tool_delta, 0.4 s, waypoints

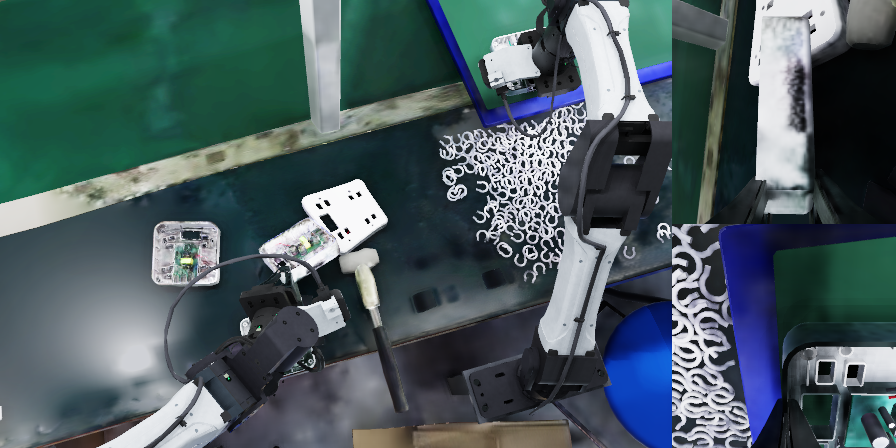R 315 984 480, -1 100 0, -23 0 97, 2. L -71 967 166, 15 61 78, 32 72 -62, 22. Camera 1047, 0 97 25, 100 0 0

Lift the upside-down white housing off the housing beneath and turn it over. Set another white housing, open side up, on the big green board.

R507498503501504497498 L610492529550488566478
